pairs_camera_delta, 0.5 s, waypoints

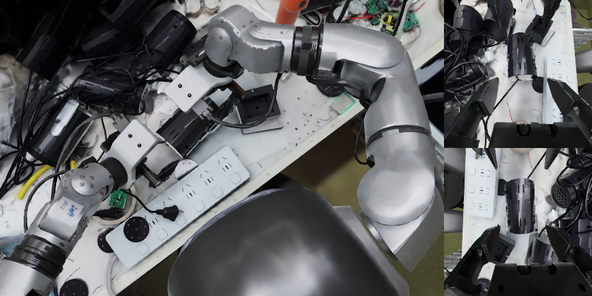R -34 -83 683, -28 42 86, -71 -70 11, 76. L -111 -4 685, 51 -39 77, 71 69 -12, 80. Camera 761, 0 -16 -99

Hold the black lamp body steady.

R: position x=-6 y=+12 z=+18 rotation rx=+0.2 ry=+0.1 rz=-2.4 grip=+1 | L: position x=+12 y=-3 z=+22 rotation rx=+0.0 ry=-0.3 rz=-2.5
